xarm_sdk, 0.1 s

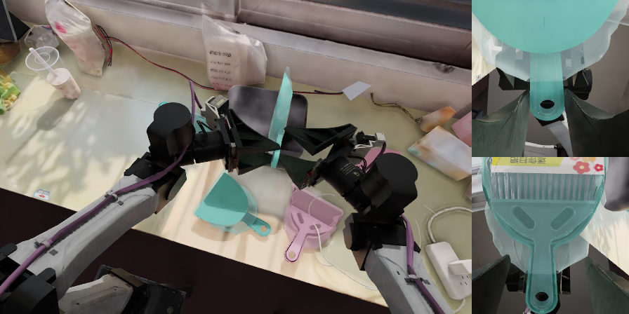R 367 -18 241, 62 77 -14, -22 -1 -98, 82. L 336 13 253, 50 -86 -11, 21 -1 98, 36. Camera 101 14 702, 41 12 -90, 28 -96 0
right.set_servo_cartesian([366.9, -18.5, 240.8, -98.3, 9.3, -40.5])
right.set_gripper_position(798)
left.set_servo_cartesian([335.5, 12.8, 253.2, 96.4, 10.0, 31.3])
left.set_gripper_position(351)

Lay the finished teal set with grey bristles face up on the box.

right.set_servo_cartesian([375.5, 2.5, 248.3, -97.5, 8.7, -40.1])
right.set_gripper_position(801)
left.set_gripper_position(0)
